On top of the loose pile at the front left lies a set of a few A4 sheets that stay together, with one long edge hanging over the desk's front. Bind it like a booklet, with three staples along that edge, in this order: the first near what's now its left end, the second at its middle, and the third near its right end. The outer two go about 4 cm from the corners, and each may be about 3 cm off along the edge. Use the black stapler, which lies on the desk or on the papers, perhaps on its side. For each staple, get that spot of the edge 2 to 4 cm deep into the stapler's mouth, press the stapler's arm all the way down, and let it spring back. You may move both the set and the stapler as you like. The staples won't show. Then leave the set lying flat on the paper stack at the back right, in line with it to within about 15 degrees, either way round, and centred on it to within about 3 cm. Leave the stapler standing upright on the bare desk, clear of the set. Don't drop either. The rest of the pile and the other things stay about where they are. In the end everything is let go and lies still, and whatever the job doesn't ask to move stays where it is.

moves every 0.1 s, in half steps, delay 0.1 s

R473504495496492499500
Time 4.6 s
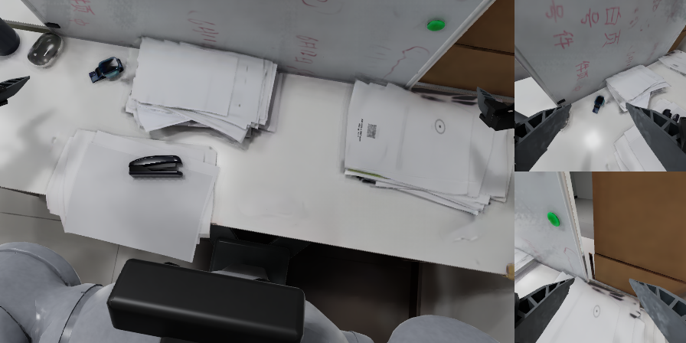C579 R609666323484557581598497521082e609590205 L386669331554560560575499434083e372604223

R444508491492484499500
R414508488492480499500
R400508486492478497500
R377512481490476497500
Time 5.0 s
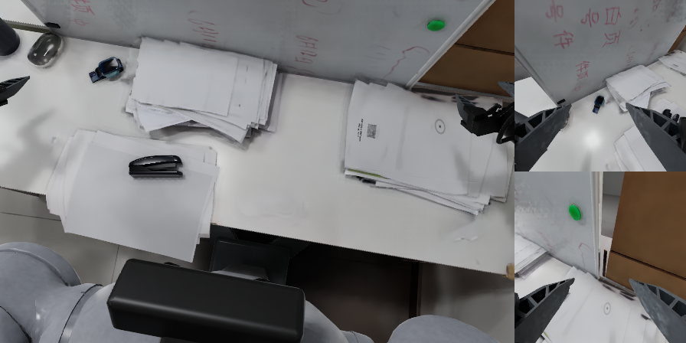C579 R597668321477562575595497531082e609590205 L386669331554560560575499434083e372604223

R365514480487474496500
R354514480487472496500
R355512482489470495500
R352512480489468495500
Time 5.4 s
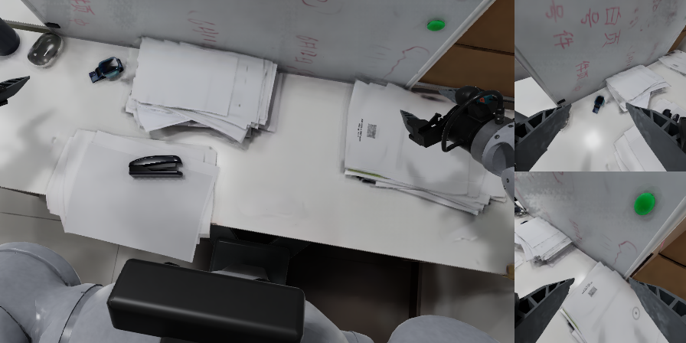C579 R571672316467570563588497548082e609593208 L386669331554560560575499434083e372604223

R352512480489468495500
R353512482489468495500
R351512482489468493500
R349510482491466493500
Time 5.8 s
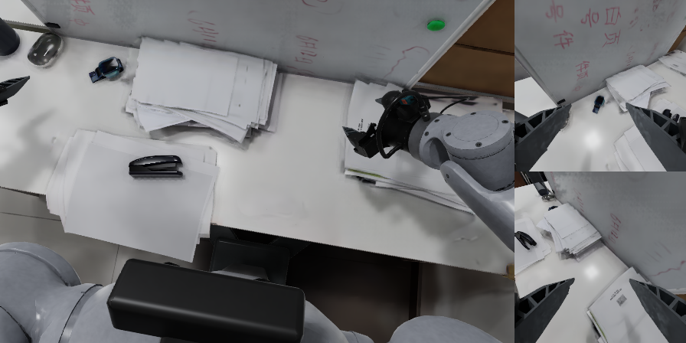C579 R544676311460578548575498566082e608603217 L386669331554560560575499434083e372604223

R346510479491464493500
R346512479491464491500
R344510479491464491500
R346510481493466491500
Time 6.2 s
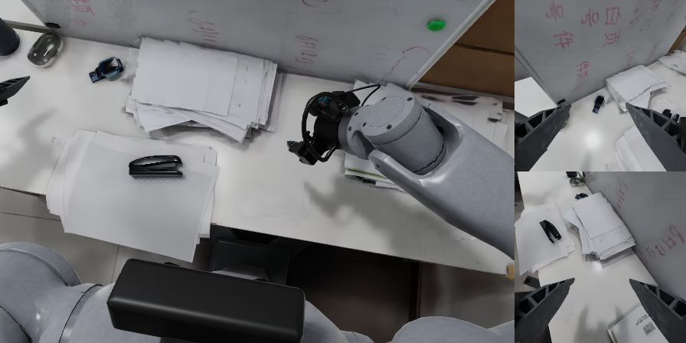C579 R516680306458585531558499582082e602615235 L386669331554560560575499434083e372604223

R348510480495466489500e423504640
R348512476495466489500e410466654
R357508485498464484500
R357508485500466486500
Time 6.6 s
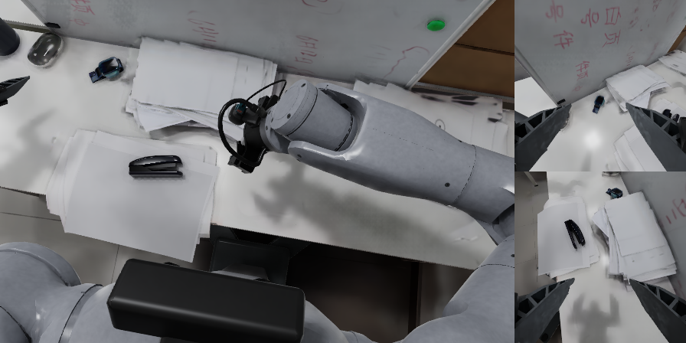C579 R487684301459590516539501592082e585618261 L386669331554560560575499434083e372604223

R353510482498468486500
R354516476498470486500e342460590
R354514480500470486500
R356520477501472488500
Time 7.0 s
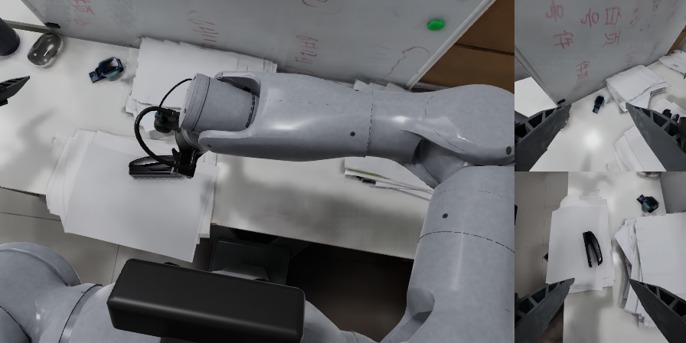C579 R460687297466594506520501598082e558611280 L386669331554560560575499434083e372604223

R354524476501474490500
R378538475501478490500e341464503
R401544480501482492500e360466489
R451556494505490493500
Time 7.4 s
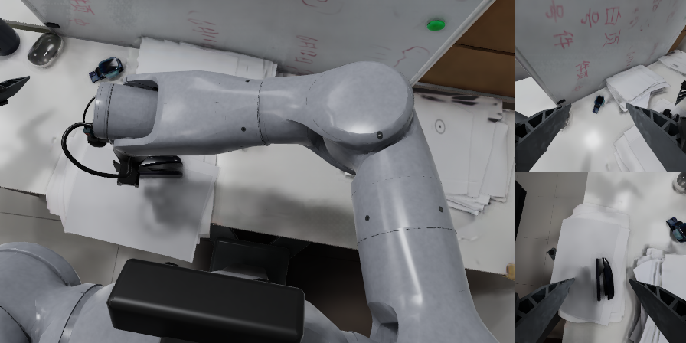C579 R435694293472596499504502600082e528608284 L386669331554560560575499434083e372604223

R480562498
R500542496
R501514496
hold
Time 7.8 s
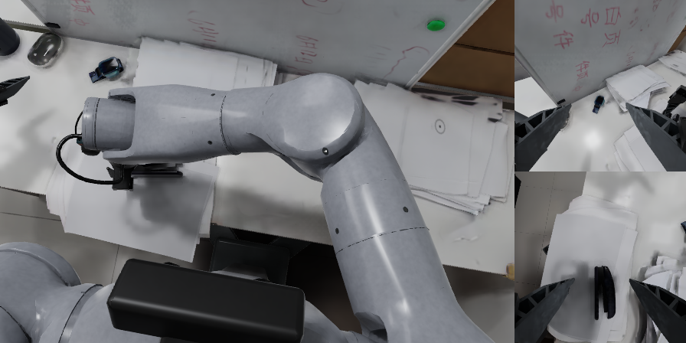C579 R431703293474597501501500600082e518609282 L386669331554560560575499434083e372604223

hold
R498520500500498500495
R498540500500498500495
R500552502500498498491
R500550500498498500494
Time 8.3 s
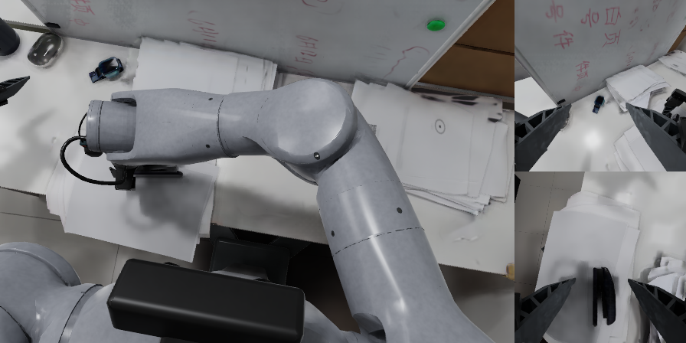C579 R430707293474597501500500600077e517611281 L386669331554560560575499434083e372604223

R500550502500498500491
R500550502500498498493
R500540498500500498486
R498528498500500500489
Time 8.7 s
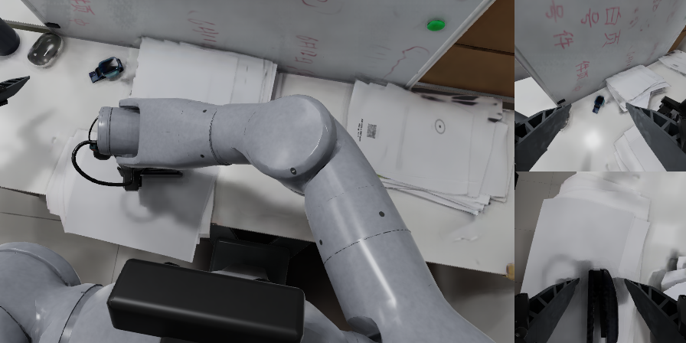C579 R430717294474597500499500600065e513615278 L386669331554560560575499434083e372604223

R500516498500500500481
R500506500500500500486
R500500500500500500492
hold
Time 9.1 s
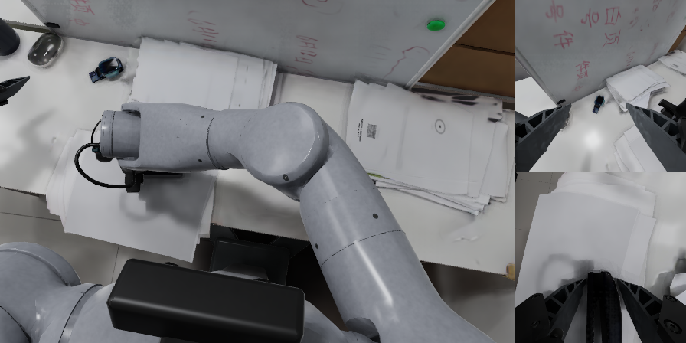C579 R430720293474597500499500600045e512617277 L386669331554560560575499434083e372604223

hold
hold
R502500500500500500480
R500500500500500500480
R500500502500500500487
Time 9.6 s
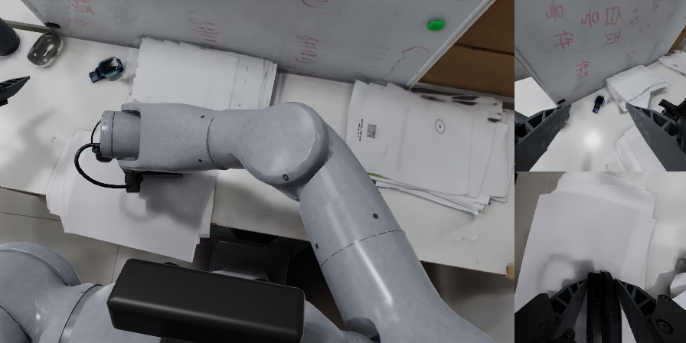C579 R430720293474597500499500600038e512617277 L386669331554560560575499434083e372604223

R500500502500500500487
R500500500500500500487
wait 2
R500484500
R500468500
R498444502e524482517
R500432504e528476519
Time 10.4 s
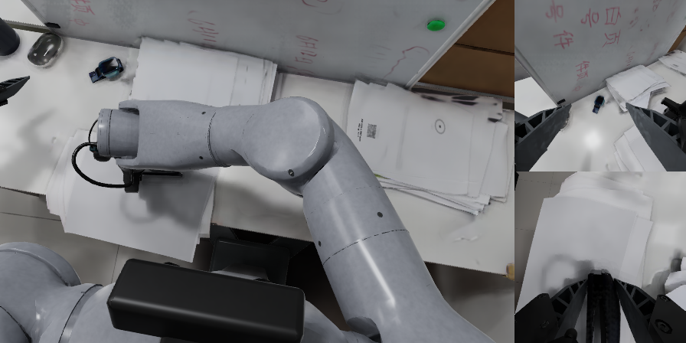C579 R430716293475597500499500600037e514615279 L386669331554560560575499434083e372604223

R506426499500496502490
R516424498500492502490
R555436485500490502490
R591452473500490500490
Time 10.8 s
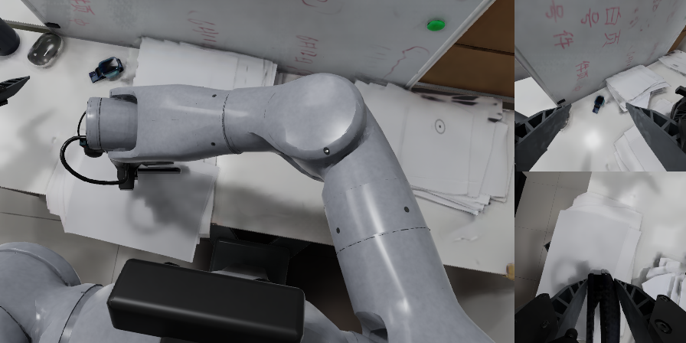C579 R433702292474597499495500600036e521608283 L386669331554560560575499434083e372604223

R621478465500490498490e608446523
R628490462500488500490e604440513
R639500463502488498490
R637500463500488500490
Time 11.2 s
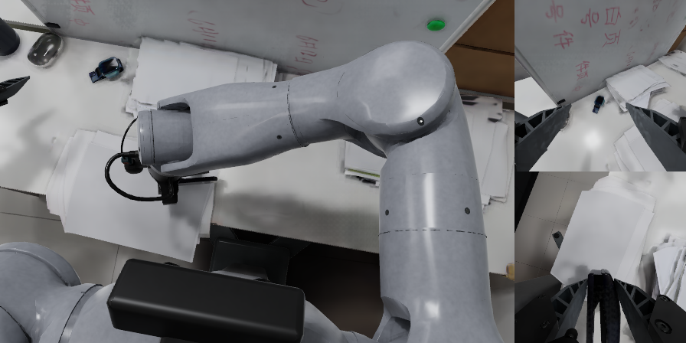C579 R455698283474597496486500599036e541598286 L386669331554560560575499434083e372604223

R634500459500488500490
R634498457500488498490e594446478
R632498456506488501490e597448468
R632498460517488504490
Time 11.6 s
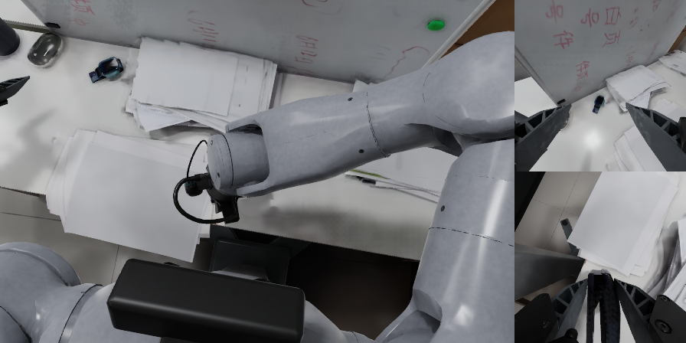C579 R481698275474597495475498597036e561590283 L386669331554560560575499434083e372604223

R632498456533488510490
R629498454548488516490
R630498444549490520490
R632498441547492520490
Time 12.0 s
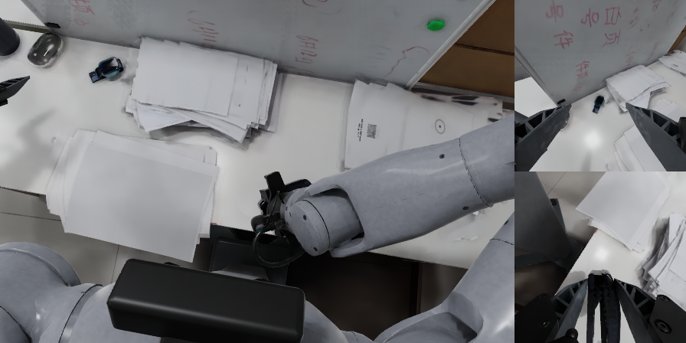C579 R506698268464591521466466588036e582584271 L386669331554560560575499434083e372604223

R634502445545494519490e585496407
R636504445543492519490e570510415
R641508450543494519490
R641510450541494519490
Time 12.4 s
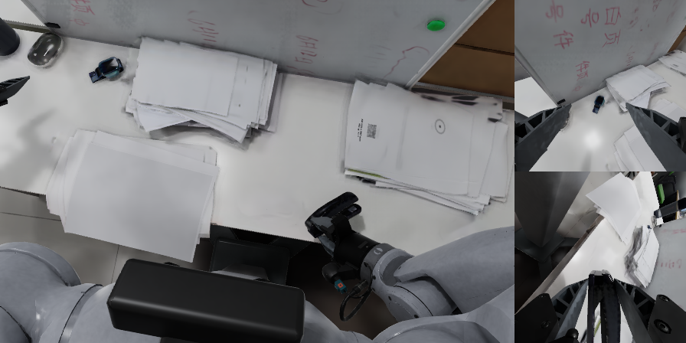C579 R531697259446570546467432565036e597584255 L386669331554560560575499434083e372604223

R639512447539492519490
R639512447536492518490
R621528451532494516490
R600544460532494516490
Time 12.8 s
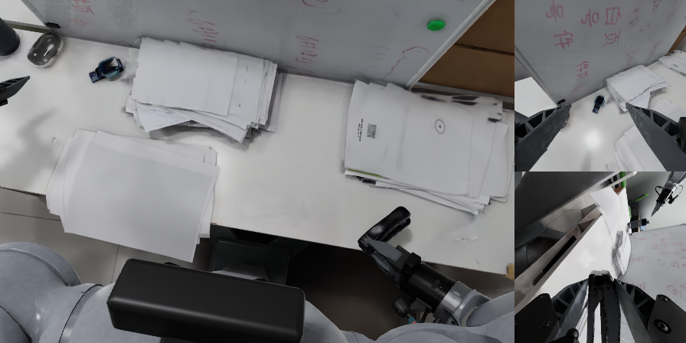C579 R556697250433545559476411540036e605595240 L386669331554560560575499434083e372604223

R559556473524498513490e501600423
R525564475513498510490e483600462
R506564479505498505490
R494564483
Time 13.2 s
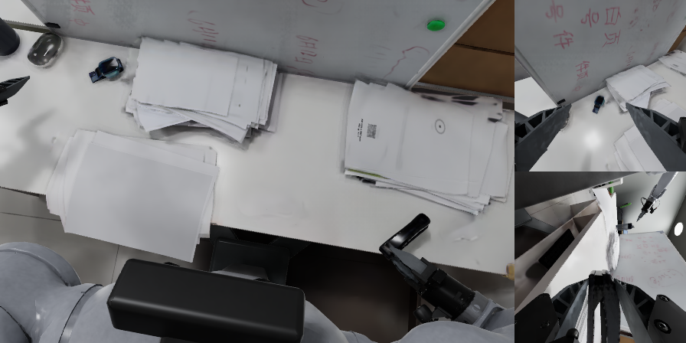C579 R567707248428528563483404524036e605612228 L386669331554560560575499434083e372604223

R491556491
R493554495
R495540495e484538472
R497526492
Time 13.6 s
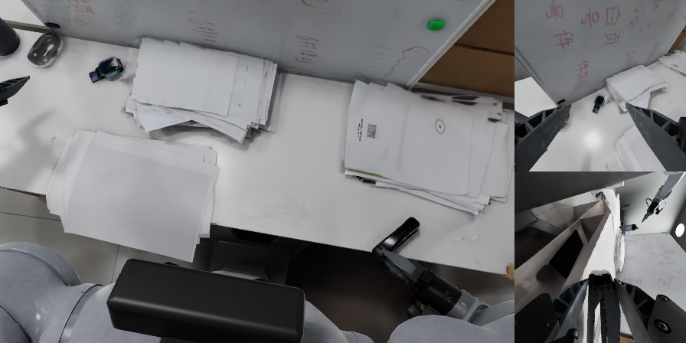C579 R566717247427528562483404524036e601623226 L386669331554560560575499434083e372604223

R501512496
R500506496
R500504498
R500504498
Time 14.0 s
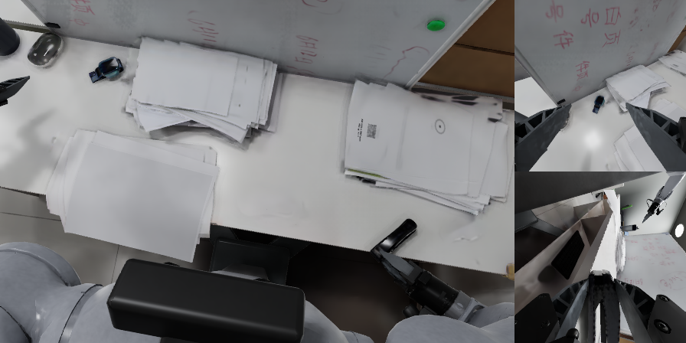C579 R566719246427528562484404524036e600626224 L386669331554560560575499434083e372604223

hold
hold
hold
R500502498500500500531
R500502498500500500531
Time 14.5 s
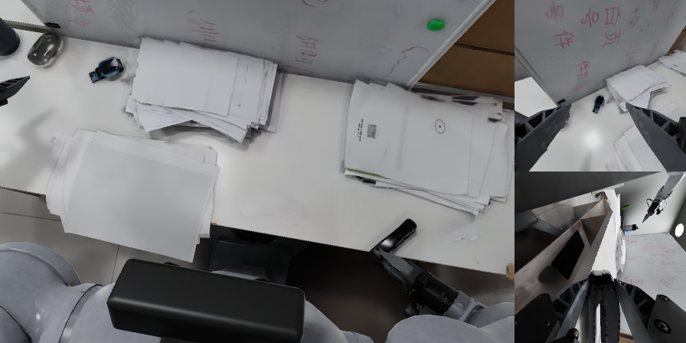C579 R566720246427528562484404524040e600626224 L386669331554560560575499434083e372604223

R500498502502500500522
R500496504502502500505
R500496504
R500498502
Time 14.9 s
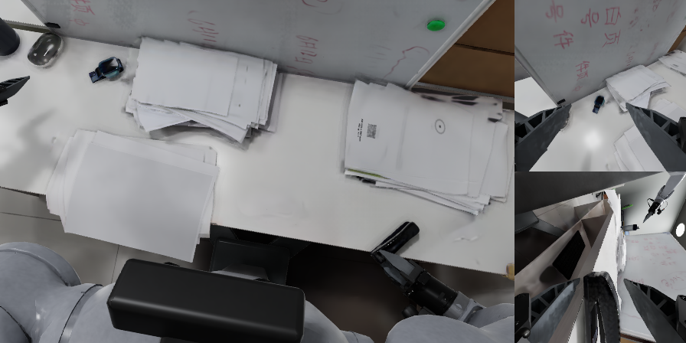C579 R566720246427528563484404525065e600626224 L386669331554560560575499434083e372604223

hold
R511496491500500500512
R520492481500500500512
R537488469498500500512
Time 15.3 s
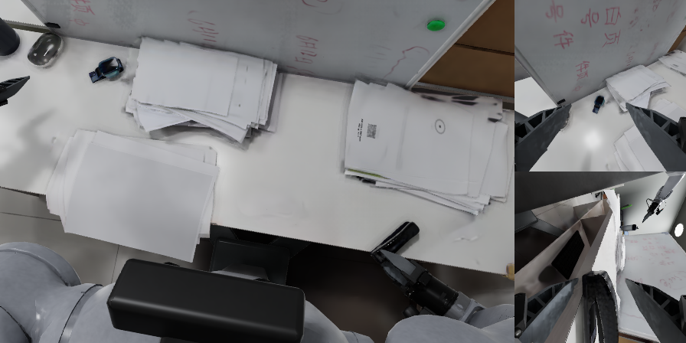C579 R567719245427528563484404524073e600626222 L386669331554560560575499434083e372604223

R544486462498502500506
R537488473
R518490482
R503486494
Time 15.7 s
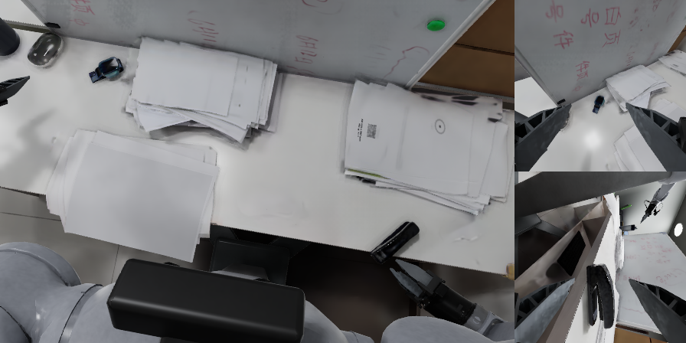C579 R573717241427528563484404524081e602623214 L386669331554560560575499434083e372604223

R500484498
R504480500
R504478498e512472480
R504478498494514497500e516454470
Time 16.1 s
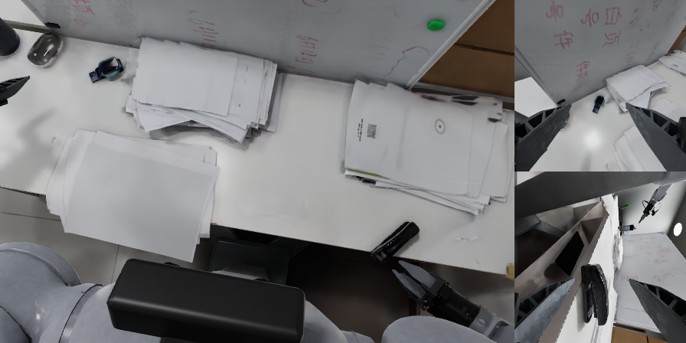C579 R573713240427528563485404524081e604619213 L386669331554560560575499434083e372604223

R508478497487532494500
R505476491481546494500
R505474493477554495500
R503474494474562499500
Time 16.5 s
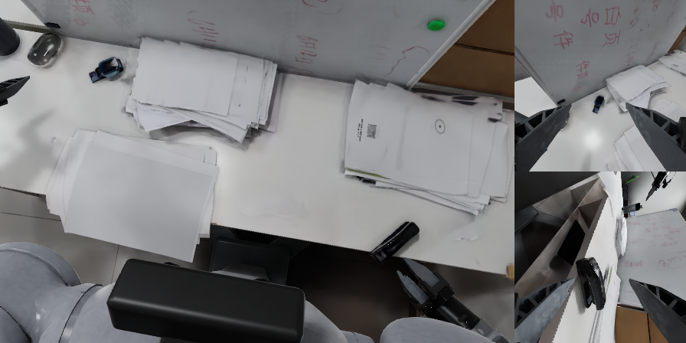C579 R575710241446537576488408537081e607608207 L386669331554560560575499434083e372604223

R503474494472566501500
R499476492468568506500 L506512483509506511500
R499476494469572510500 L512522464519514520500
R498476500470576516500 L524540435526520529500
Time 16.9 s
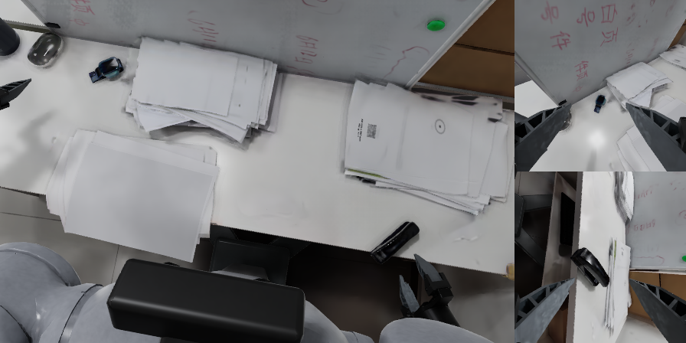C579 R577705241486554583512418555081e608597204 L387671330552560561572507431083e373605220

R494476503470576522500 L528550418531524537500
R494478513477578525500 L537558395531524537500
R494480519479580527500 L540564384529522539500e559528386
R491484525486578532500 L541566378520520534500e573534386
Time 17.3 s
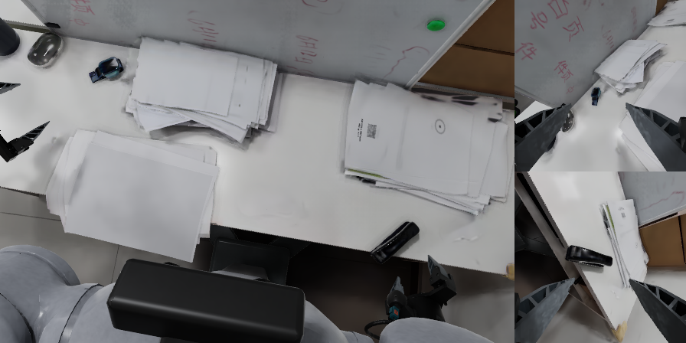C579 R578703241522571566556435551081e608592202 L392681313547560565551542425083e379607203

R494486531492578533500 L542558386520516528500
R496490533496578533500 L541558390517514524500
R492492537502578534500 L542564382511514521500
R490494537508576533500 L540564382508514519500e600528425
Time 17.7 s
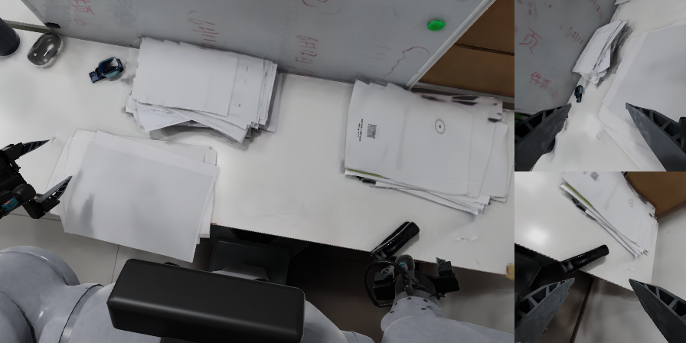C579 R579702243537583541589455511081e608592203 L400694290542561567529561426083e394612184

R492496537512574531500 L538566384508512515500e605534435
R496498535514570529500 L534566397513512508500
R496498535517568526500 L534570397513516506500
R498502531519562522500 L529570410514520502500
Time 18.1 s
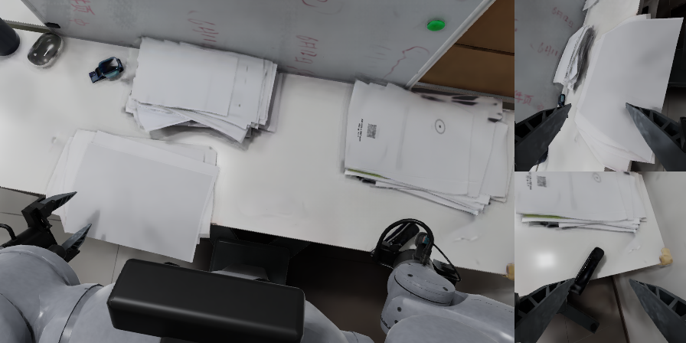C579 R578702248536589526588477458081e609594204 L407707266544560566511570429083e410617174

R497506529521558520500 L527568422518524498500e494530519
R498510518520554516500 L519568443526532495500e431524549
R497512512520550512500 L521572443530544494500
R495514507511530509500 L520566453532546494500e400546603
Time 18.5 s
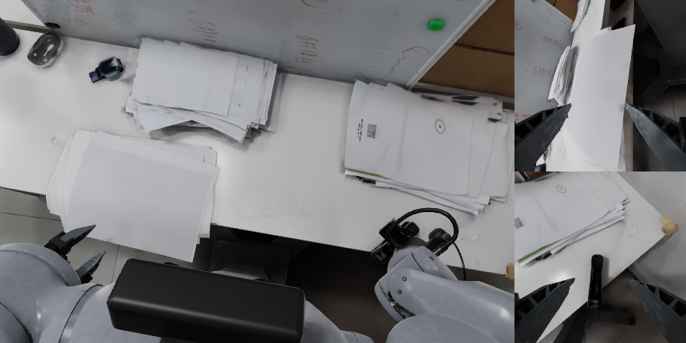C579 R578703252536590523563495423081e609596206 L412719253556551566500580439083e410624177

R495512505505512505500 L517560460532548494500e414558617
R498506502 L507538473516534496500e450540583
L495518495502512500500
hold
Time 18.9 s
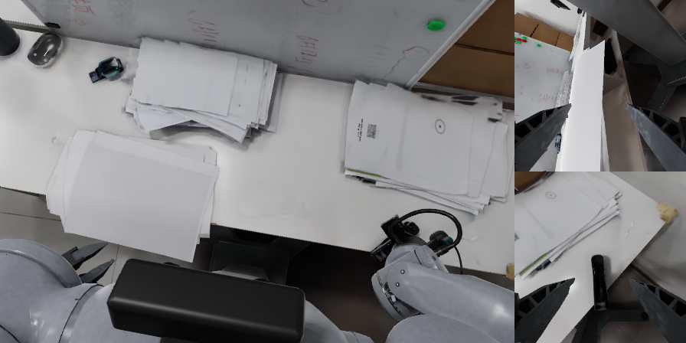C579 R578705253535591523555500417081e609598208 L414728248572539558490588454083e397631193

hold
hold
hold
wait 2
R498526502500490500485 L505500522500500500487
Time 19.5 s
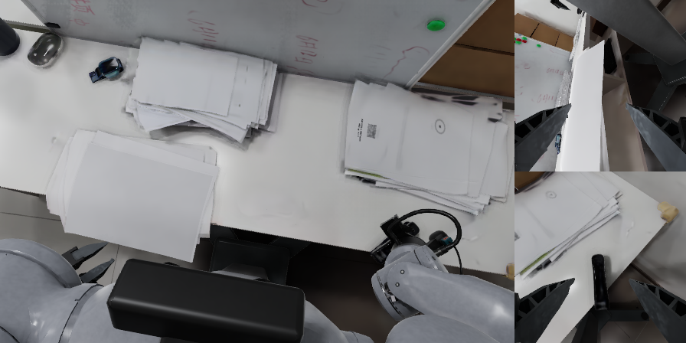C579 R578705253535591523555500417081e609598208 L414728248572538558489588454083e397632193

R497552506500480500485 L507500541500500500487
R498564498498486498478 L508500549502500500479
R498562496498496500486 L507504539500500500486
R496546497500498500482 L505500524500500500480e487498512
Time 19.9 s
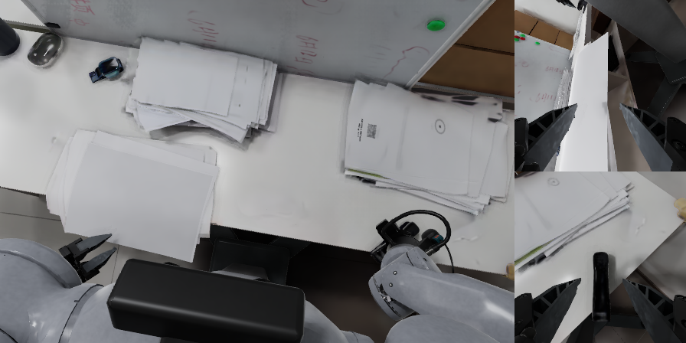C579 R578714254533590527562500422059e608603210 L416729254572539557489588454061e397633195

R498532496500498500489 L501492512502500500486e483488506
R496516497498498500482 L502490498500504500479
R498506496498500500487 L502490498498502500486
R500502496498500500460 L500488496498500500480
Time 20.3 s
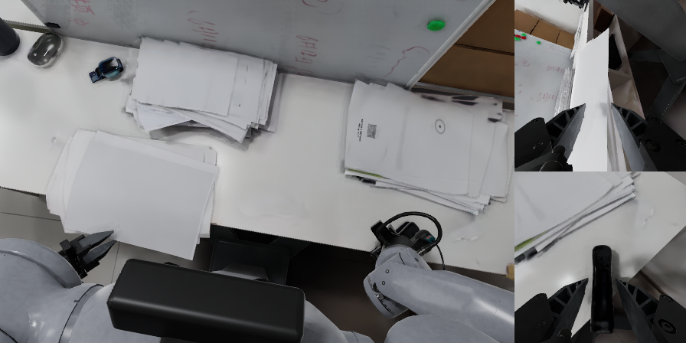C579 R577719254533590527563500422037e608607213 L416728257572538558489588455035e396632196

R502500498500500500466 L497486492500500500487
R500500500500500500473 L497492488500500500474
R500500498500500500473 L495496491500500500480e486488504
R502486498500494500473 L497500494500500500491e487490508
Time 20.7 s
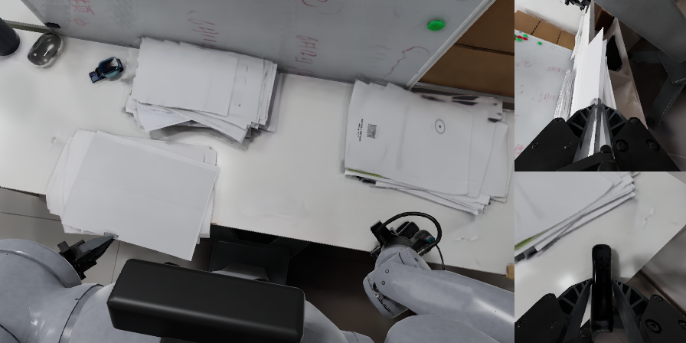C579 R577719254533591527563500422028e608607212 L416726256572538558490589455009e395630194

R500472500500488500490 L499502492498502500491
R502454502500478500490 L500500496498500500491
R502444502500468500490
R525438503502464498490 L498480498
